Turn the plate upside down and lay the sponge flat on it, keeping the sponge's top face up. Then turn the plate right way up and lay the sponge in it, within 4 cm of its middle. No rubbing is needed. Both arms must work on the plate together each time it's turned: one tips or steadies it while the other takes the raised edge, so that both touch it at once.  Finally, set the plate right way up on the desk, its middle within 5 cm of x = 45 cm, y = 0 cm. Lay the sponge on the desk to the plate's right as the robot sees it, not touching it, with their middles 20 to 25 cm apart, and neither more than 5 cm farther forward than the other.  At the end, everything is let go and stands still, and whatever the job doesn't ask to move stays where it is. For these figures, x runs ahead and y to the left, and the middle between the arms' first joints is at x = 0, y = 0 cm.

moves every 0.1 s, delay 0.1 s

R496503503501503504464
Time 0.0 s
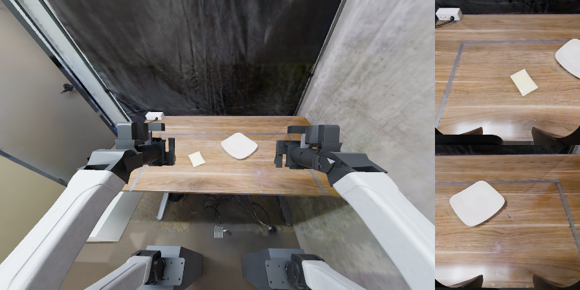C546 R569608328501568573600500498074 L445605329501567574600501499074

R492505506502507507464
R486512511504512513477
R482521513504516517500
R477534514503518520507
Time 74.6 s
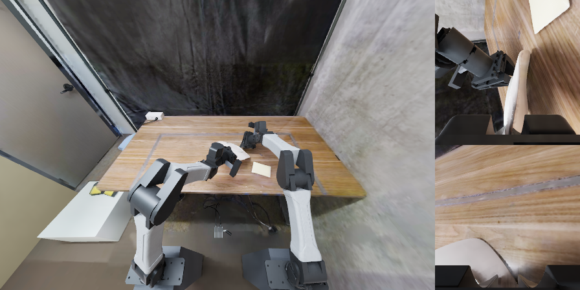C546 R541657394459570559590542512038 L517634374564536568473593476008

R525465474504486497511 L499491496496499501492
R524461474506485496506 L500487498498499501493
R518464479506488497500 L500486498
R515467481506489498500 L500487498
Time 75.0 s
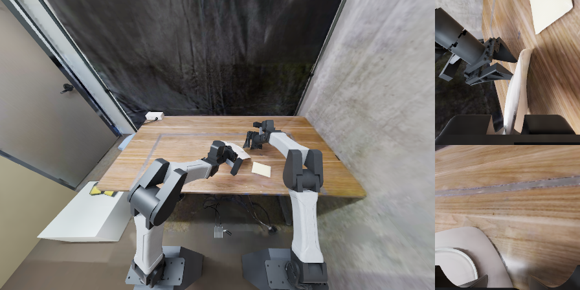C546 R548653390457570556590539520059 L517634374563539567472592473007

R511473479504489498500 L499488498
R509477477503489498500 L499488498
R510477478503491498500 L499488498
R510476479503492499500 L500488498
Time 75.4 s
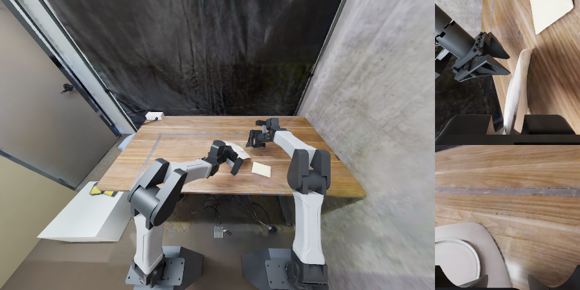C546 R551649388455569557589535528059 L517634374563539567472592473007

R510475481503493499500 L500488498
R509475483503493499500 L500488498
R509476482502493499500 L499489498
R508478481502494500500 L500489498
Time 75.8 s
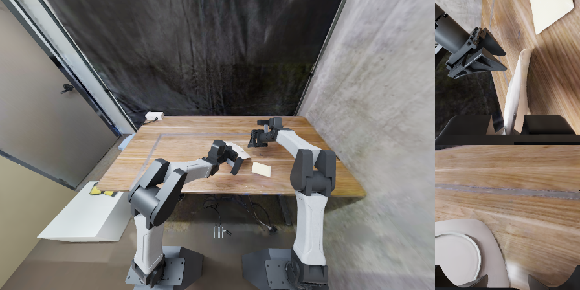C546 R553647387454568557589533533059 L517634374563540567471592473007

R506480482501495500500 L499489498
R505481483501496501500 L499489498
R503482486501496501500 L499489498
R503483486501496501500 L499489498
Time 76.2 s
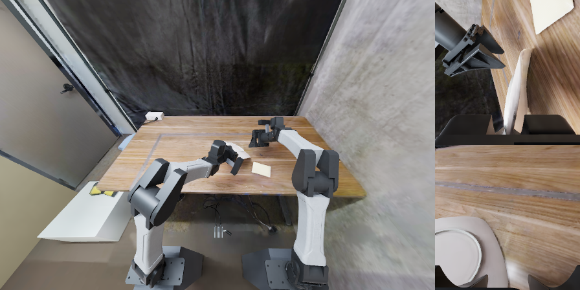C546 R554646386453568556588532535059 L517634374563540567471592473007

R503483486501497501500 L499489499
R504483486501497501500 L499489498
R503483487501497501500 L499490498
R504482488501497501500 L499490498
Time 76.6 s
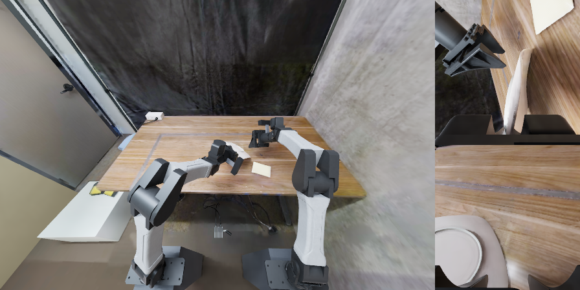C546 R554646385453568556588532535059 L517634374563540567471592472007

R504481488501497501500 L500490499
R503481488501497501500 L499490499
R504481488501497501500 L499490499
R504481488501497501500 L499490499
R503481488501497501500 L499490499
R504481488501497501500 L499490499
R504481488501497501500 L500491499
R504481488501497501500 L500491500
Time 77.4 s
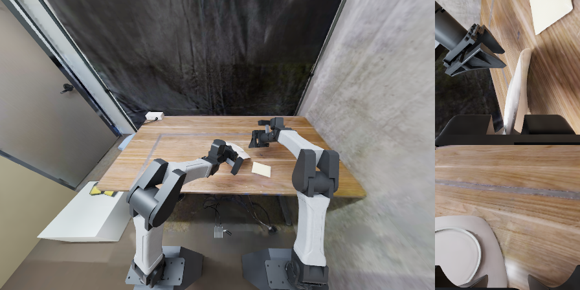C546 R554646385453568556588532536059 L517633374562541566471591471007

R504481489501497501500 L501492501
R504481489 L501492501
R503482490 L501492501
R502485491 L501493501
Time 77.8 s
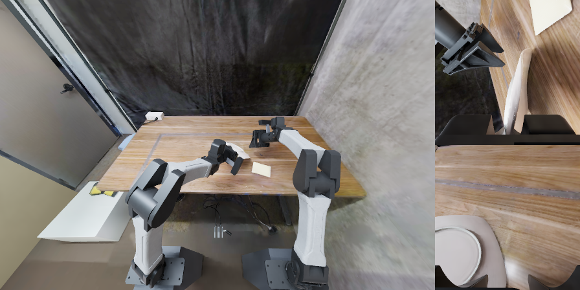C546 R555645384452568555587532536059 L517633373562541566471591471007

R501486492 L501492501
R501487492 L501493501
R501487492 L501493501
R501487492 L501493501
R501487492 L501493501
R501488493 L501493501
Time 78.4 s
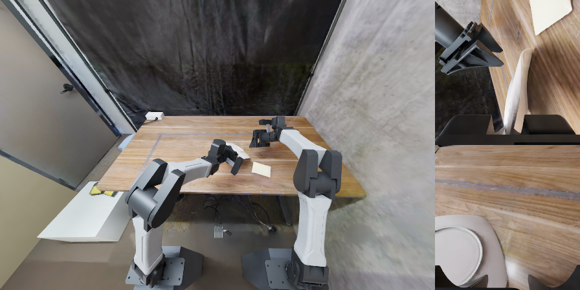C546 R554644384451568555587532537059 L517633373562541566471591471007

R501492494 L501493501
R502495494 L501493501
R502496494 L501493501
R502496494 L501495501
